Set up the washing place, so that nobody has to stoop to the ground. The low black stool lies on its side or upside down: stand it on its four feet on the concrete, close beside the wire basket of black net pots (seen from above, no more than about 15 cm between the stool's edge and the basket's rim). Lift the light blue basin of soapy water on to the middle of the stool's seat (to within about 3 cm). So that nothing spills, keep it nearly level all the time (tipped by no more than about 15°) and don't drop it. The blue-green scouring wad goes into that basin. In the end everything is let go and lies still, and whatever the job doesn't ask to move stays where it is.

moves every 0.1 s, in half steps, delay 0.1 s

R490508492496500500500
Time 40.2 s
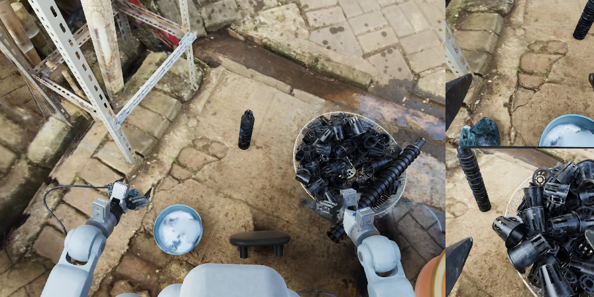C566 R593784342480558579597498525101e624740193 L433787344526558577595498469101e393741197

R479518483494502498500
R461528472490502498500e520472501
R448534462486502499500e528466507
R446538461484500497500
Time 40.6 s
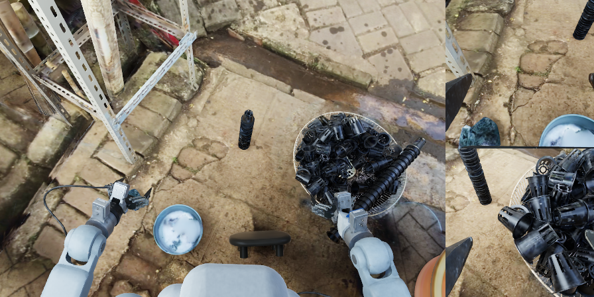C566 R589788338483562577597498523101e625738193 L433787344526558577595498469101e393741197

R444538459484500499495
R446536463486502499495e517490517
R444536461486502499495e523486525
R461524474490500498500
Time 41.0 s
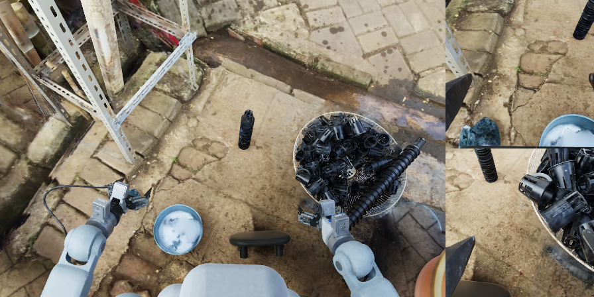C566 R579796330486571569598499521098e628737195 L433787344526558577595498469101e393741197

R459524472490500500500
R456532468488502499500e513504529
R442538459486502499500e520502541
R463522476490500496500
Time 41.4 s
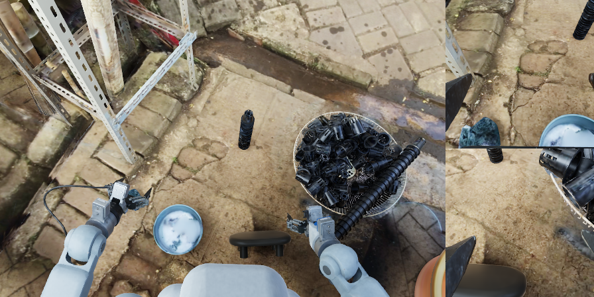C566 R572803324488576563598500519096e630738200 L433787344526558577595498469101e393741197

R459524474490500500495
R457530470488502499495e506518538
R442540457484502499500e506520550
R461522476492500498500
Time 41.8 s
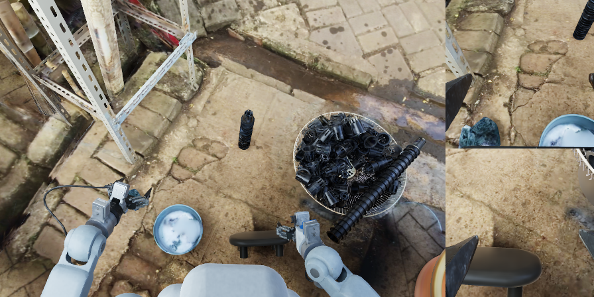C566 R564809317490582556598500517092e631741206 L433787344526558577595498469101e393741197

R459524474490500500500
R456532468488502499500e488536535
R446538461486502499500e484540543
R465526476490502498500
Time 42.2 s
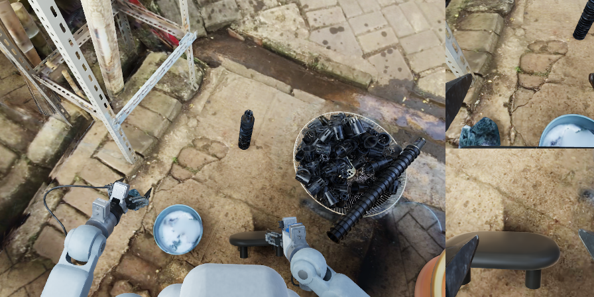C566 R555815311492586550599500516092e629746213 L433787344526558577595498469101e393741197

R463526476490502498495
R458534468486502497495e473540529
R444542459484502499500e470542535
R467526478492502498500
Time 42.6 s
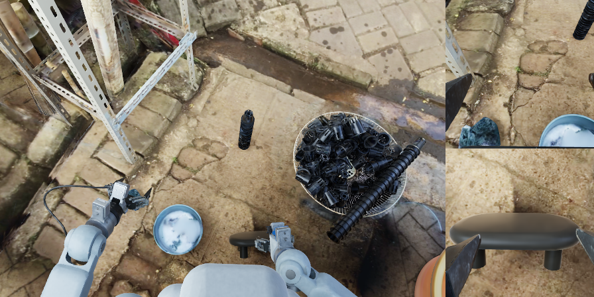C566 R547821305494591542599500514088e624754218 L433787344526558577595498469101e393741197

R469524477490500500500
R471524477490502498500e485520531
R469524477492502498500e492516540
R477520483494500498500
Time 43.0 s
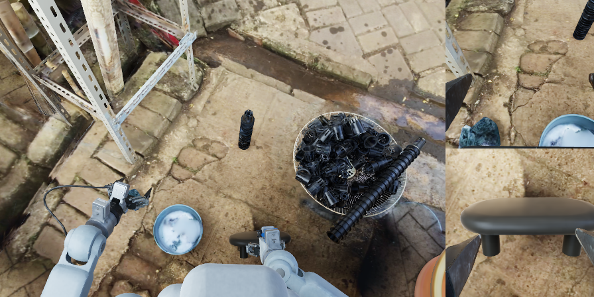C566 R541826300495593536599500513088e620759223 L433787344526558577595498469101e393741197

R479518485494500498500
R483514487494502498500e500504536
R487510489e512494545
R494508496
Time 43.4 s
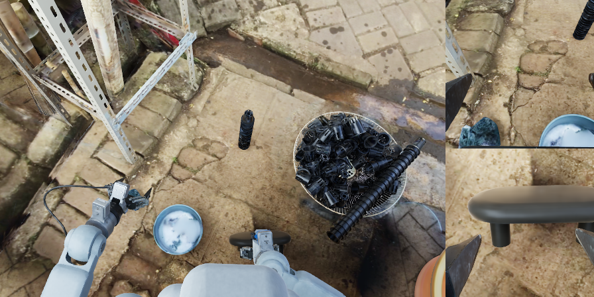C566 R536829297496595532599500512088e619762228 L433787344526558577595498469101e393741197

R492510492496500498500
R490510490e504498536
R490508494498500500500e510492546
R498506498
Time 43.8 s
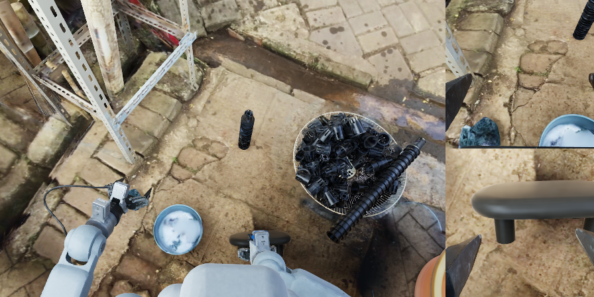C566 R534831295497595530599500511088e619761233 L433787344526558577595498469101e393741197

R500504498
Re505496512
Re505496512
hold
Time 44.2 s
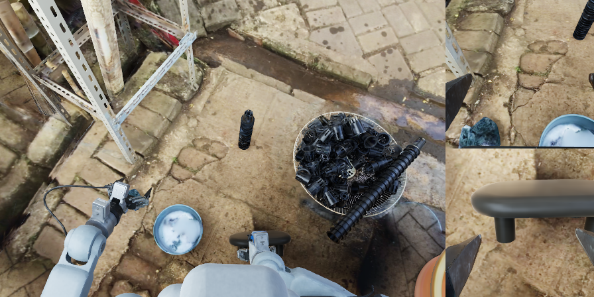C566 R534831295497595530599500511088e620760237 L433787344526558577595498469101e393741197

hold
hold
R496508498498500500493
R490516496496502500493
R476536491492504498485
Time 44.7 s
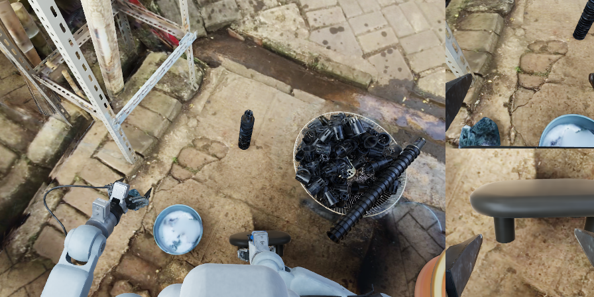C566 R534832295497596529599500511084e620761238 L433787344526558577595498469101e393741197

R469550487490504498489e472522535
R469560487490504498484e474518539
R476560497494502498490
R482540495496502498493
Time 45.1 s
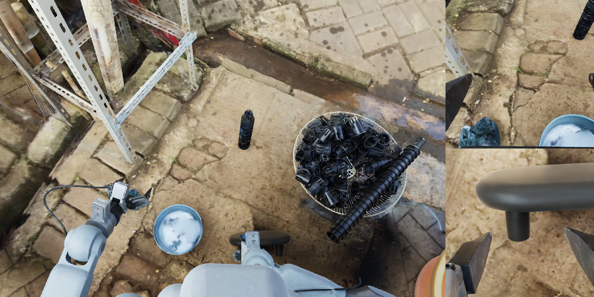C566 R528842293498597523600500509068e615764243 L433787344526558577595498469101e393741197

R494536500
R496536504498500500500e497500520
R498536502e499498524
R502528508
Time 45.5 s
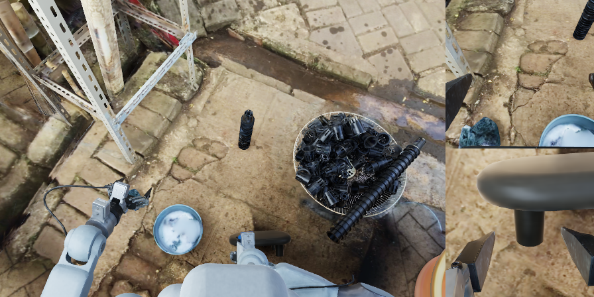C566 R526849292498598521600500508064e612766245 L433787344526558577595498469101e393741197

R500524506
R498518504
R498514504
R498514504
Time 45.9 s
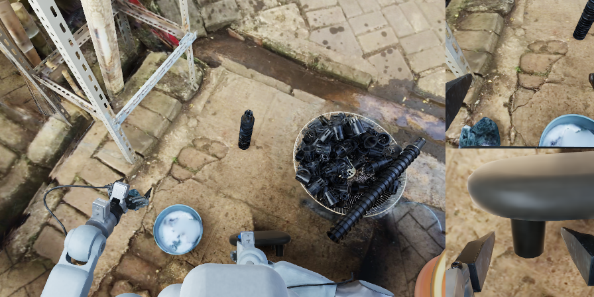C566 R526854293499598521600500508064e612766246 L433787344526558577595498469101e393741197

R498510502e501498516
R498510502e501496518
R500512504
R502508502
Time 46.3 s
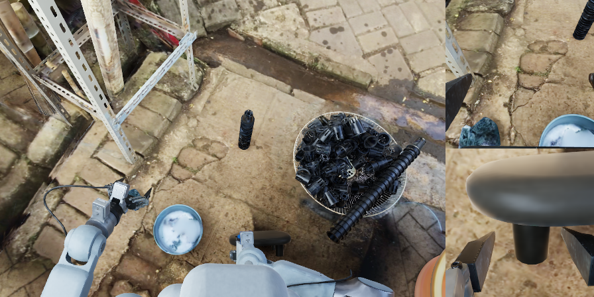C566 R526856294498598521600500508064e612766248 L433787344526558577595498469101e393741197

hold
hold
hold
hold
R498500502500500500460
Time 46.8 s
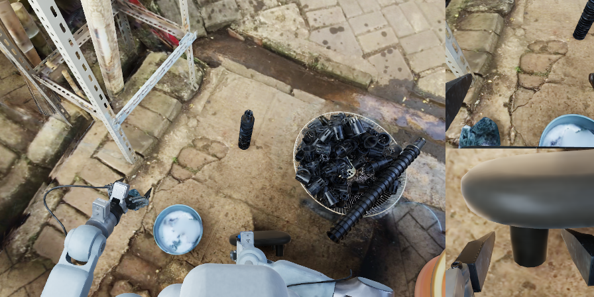C566 R526857294499598521600500508064e612766249 L433787344526558577595498469101e393741197

R498500502500500500460
R500500500500500500460
R500500500500500500465
R498500498500500500469
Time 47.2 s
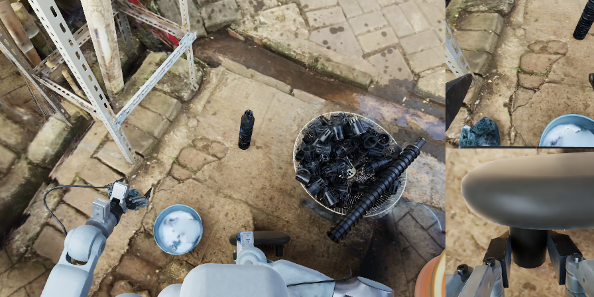C566 R526857294499598521600499508031e611766249 L433787344526558577595498469101e393741197

R500500498500500500469
R500500498500500500469
R500490500
R500478500
R498450502
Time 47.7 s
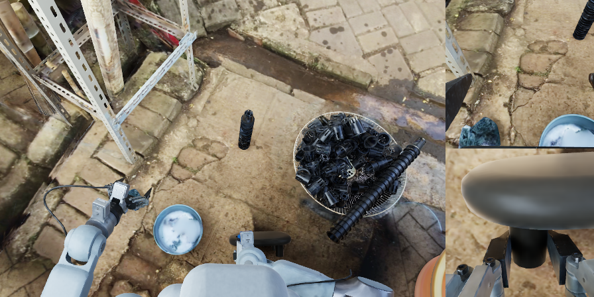C566 R526856294499598521600499508031e612766249 L433787344526558577595498469101e393741197

R496428508
R491436528510498504490
R488454543518494505490
R489486557524492507490
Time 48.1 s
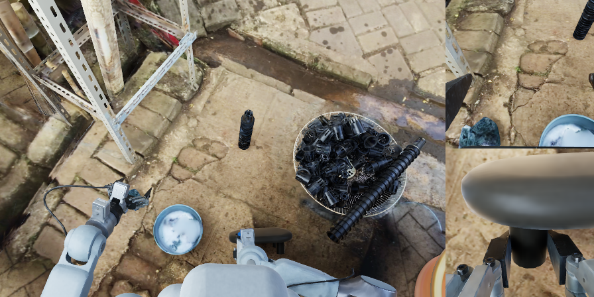C566 R525846296498597524600500509031e613765250 L433787344526558577595498469101e393741197

R485508567528490509490
R496514544518494505490
R498516544518494503490
R489518563526492507490
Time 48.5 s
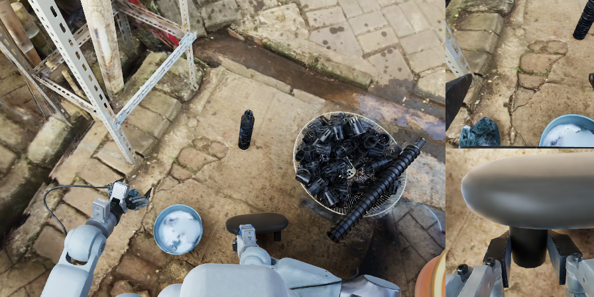C566 R523846307491591539599503515031e615763250 L433787344526558577595498469101e393741197

R494516548520494505490
R500518546520494503490
R491518562526492505490
R496516550520494503490
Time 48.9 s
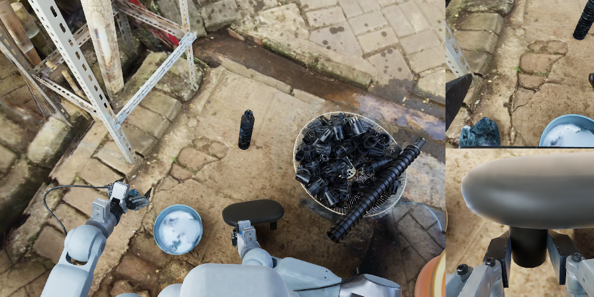C566 R520849318485583554598505521031e616762251 L433787344526558577595498469101e393741197

R496518550520494505490
R489518563526492507490
R496516552520494503490e488510497
R494518550520494503490e484514495
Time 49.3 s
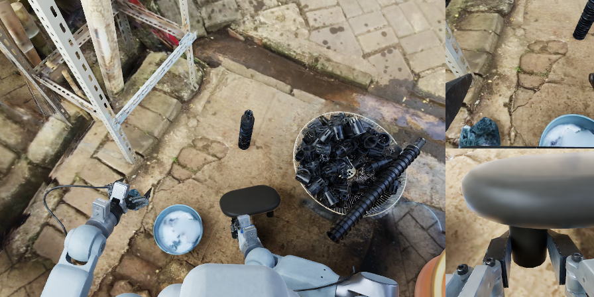C566 R519853329478573565596504527031e614763252 L433787344526558577595498469101e393741197

R489518563526492507490
R496516552520496505490
R500518552520496503490
R489516565528492507490
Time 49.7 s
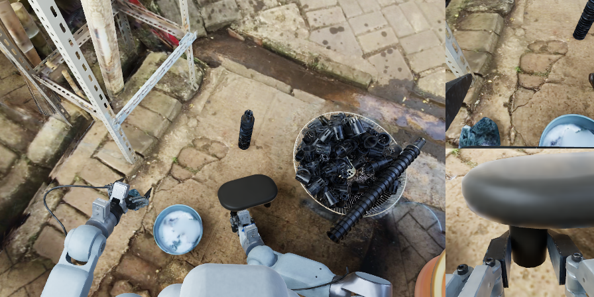C566 R517856338473563573595504531031e611765252 L433787344526558577595498469101e393741197

R492514552522494505490
R502522552520494503490
R495518558524492505490
R495514554520494503490
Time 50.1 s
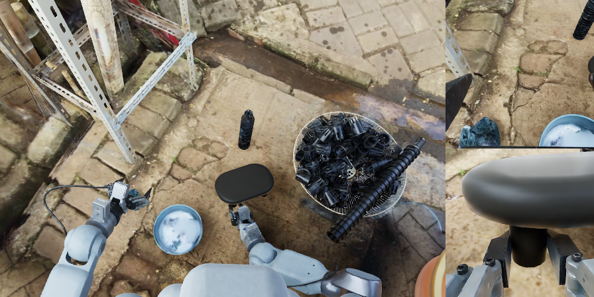C566 R514859349465546582592503538031e605769255 L433787344526558577595498469101e393741197

R502520542516496501490e460520504
R500518534514496501490e460520500
R501520528510500502490
R505516524508500502490
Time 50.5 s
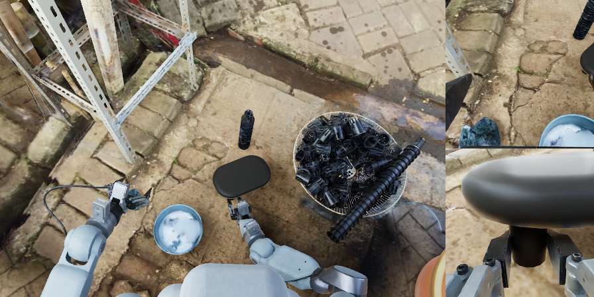C566 R513863357461536585591500542031e597773257 L433787344526558577595498469101e393741197

R501508520506498502490
R503506516
R500506510
R498508506
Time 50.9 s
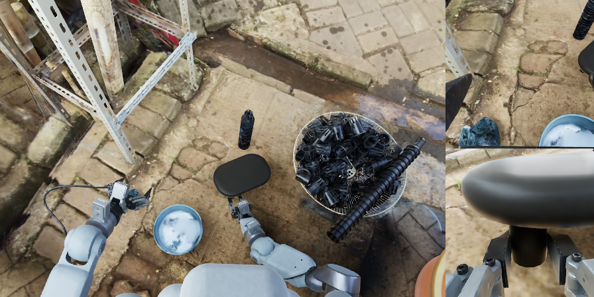C566 R513866359460534585590499543031e593774258 L433787344526558577595498469101e393741197

R498510506e479510489
R500508506e479510487
R502504504
R502500504
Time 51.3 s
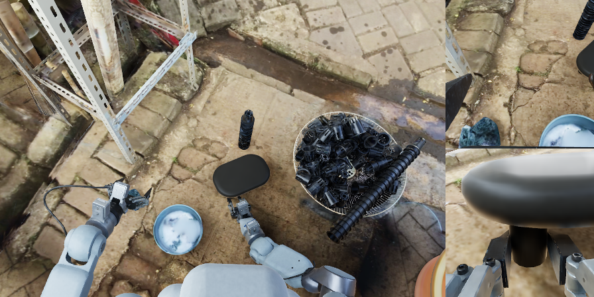C566 R513868359460534585590499543031e590776256 L433787344526558577595498469101e393741197

R498494504
R496494504
R496494504
R498494504
R498492504
R498492504
R498492504
R498494504
R498494504
R498494502
R498496502
R498496502
R500496504
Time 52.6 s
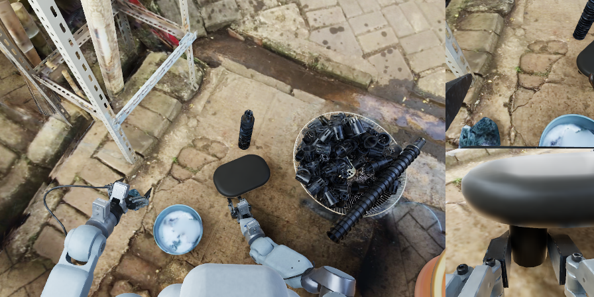C566 R513868359460533585590499543031e589776256 L433787344526558577595498469101e393741197

R500496504
R500496502
R500496502
R500496502
R498496504
R498496504
R498496502
R498496502
R498496502
R500496502
R500502502502500500508
R500508502
R500520498
R502524498
R504524498
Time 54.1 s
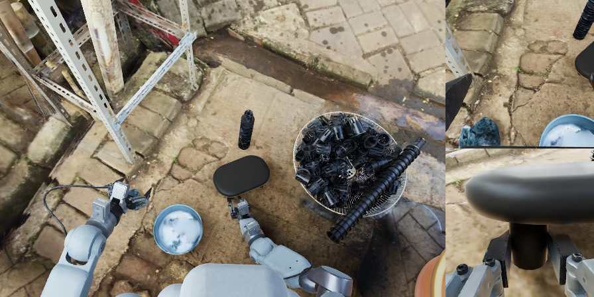C566 R512870359460532586590499543032e587776256 L433787344526558577595498469101e393741197

R504522498
R504520498e478508491
R504520498e477510489
R506522498
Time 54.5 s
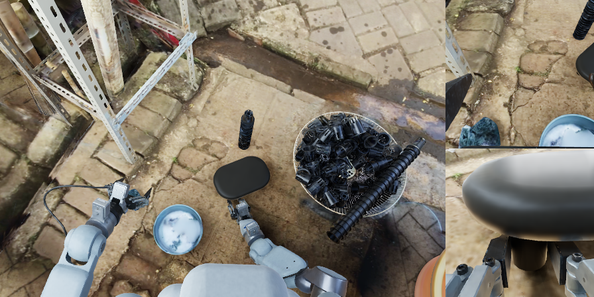C566 R512873359459532586590499543032e584778256 L433787344526558577595498469101e393741197

R506516498
R504514498
R504514498
R504514498498502500523
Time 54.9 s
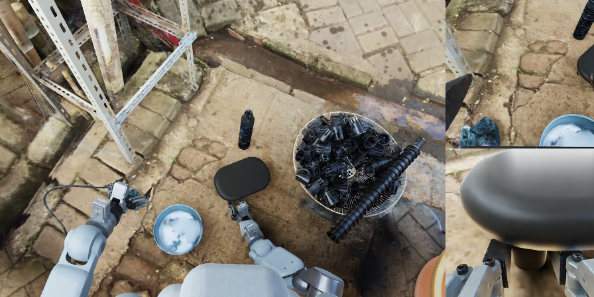C566 R513875359460531586590499543032e581778255 L433787344526558577595498469101e393741197

R504512498498502500523
R504508496498500498517
R502508496498500498505
R504506496
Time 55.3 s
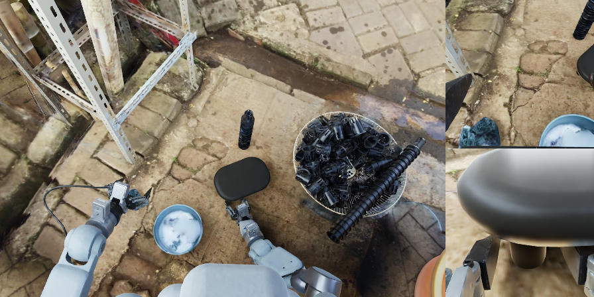C566 R513876359460532586591499542053e580779256 L433787344526558577595498469101e393741197

R502506496
R502506496
R502506496
R502506496
R502506496
R502506496
R502506498
R502504498
hold
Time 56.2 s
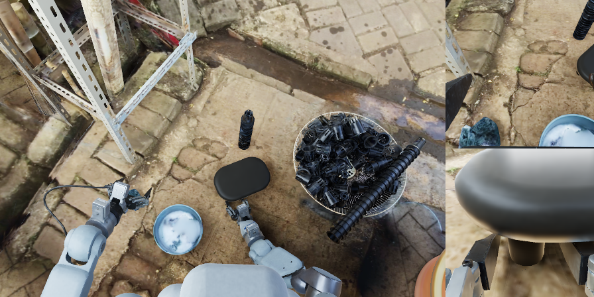C566 R513876359461532586591499542054e580779255 L433787344526558577595498469101e393741197

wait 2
R504500490 L500512494496498500500
R507498480 L501522486490494498500
R518496461 L505544474482490497491e484482507
R524494449 L508556468478488495491e478478511
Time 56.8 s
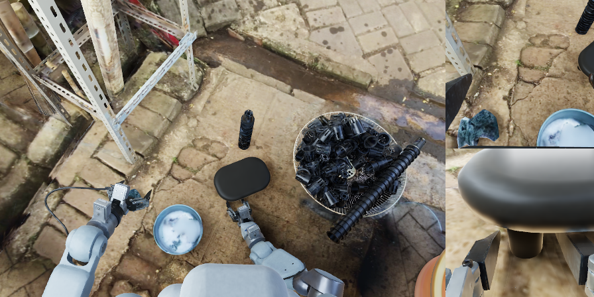C566 R515876356461532586591499542054e582778254 L433790342524562575596496472100e393741198

R518496455 L507550470480492499494
R512484461498498500500 L507550470480490497491
R512470463496498500500e550488452 L506554468478486497492e489496515
R514470465e546488450 L509554470480488497494e479484519
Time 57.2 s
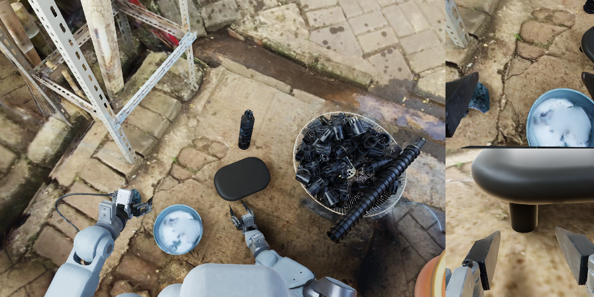C566 R518875349460533586591499542054e590777249 L433799336520571568598491480091e391740199

R507450476492502498500 L507552470480490499491
R505432488488502495500 L504558466478488497493
R500414496492500498500 L504556468478488497495e479490529
R502416494494500500500 L504556468478488497491e480490533
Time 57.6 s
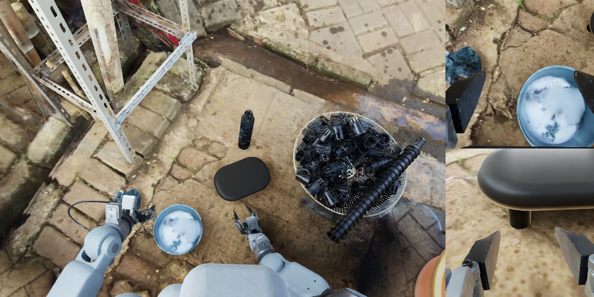C566 R522868342462541583591498542054e602773241 L435811329516580558599487491080e388739203

R516424489494502500500 L504556468478488497492
R522428491494502498500 L504556468478488497494
R528432491 L505556470478488497491e490504533
R536432490498502502500e547462472 L503556470478488497492e486500537
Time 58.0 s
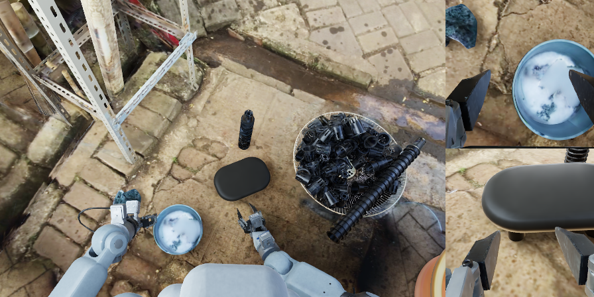C566 R526852340464546581591499541054e615765237 L436823321513589543599483504070e386740209

R542438490e545460468 L499556470478488499495
R539436488498504500500 L501556470480488499492
R542436490 L505554472480488497493e494504532
R539434488 L505552470480488497495e484494541
